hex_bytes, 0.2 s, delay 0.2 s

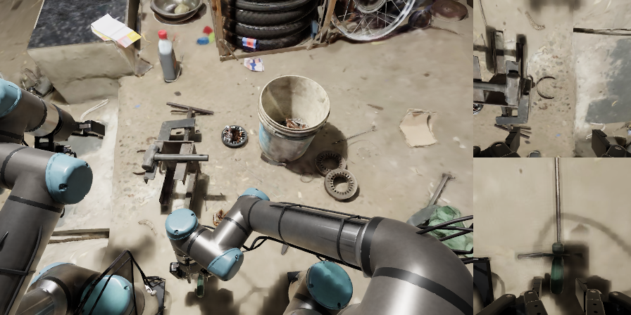R -134 931 178, 2 98 -20, 100 0 8, 47. L -416 593 470, -4 90 44, -100 -1 -6, 88. Camera 1004, -1 83 56, 100 2 0

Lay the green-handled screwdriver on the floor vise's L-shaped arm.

8047FD80F8067FB80D78A800800800800800800000
